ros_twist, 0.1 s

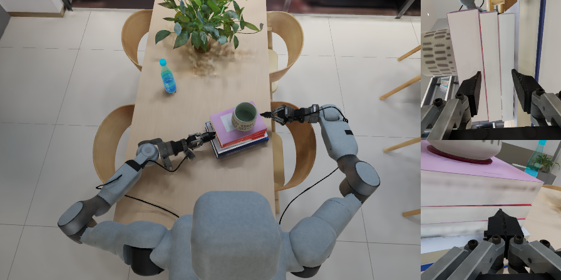R 568 -165 101, 8 99 -14, 97 -5 24, 0. L 466 45 95, 38 -92 -6, -2 6 -100, 36. Camera 5 33 1141, 39 2 -92, 2 -100 -1

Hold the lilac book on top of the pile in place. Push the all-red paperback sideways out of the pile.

right_twist: {linear: {x: -0.020, y: 0.038, z: 0.012}, angular: {x: 0.00, y: 0.00, z: 0.00}}
right_gripper: {position: 0.000}
left_twist: {linear: {x: 0.003, y: 0.003, z: -0.004}, angular: {x: 0.00, y: 0.00, z: 0.00}}
left_gripper: {position: 0.035}
